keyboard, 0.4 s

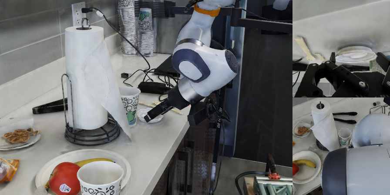R 25 487 1107, -60 67 44, -60 -1 -80, 89. Camera 502, 0 36 93, 100 0 0

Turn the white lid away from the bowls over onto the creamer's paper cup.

> x8
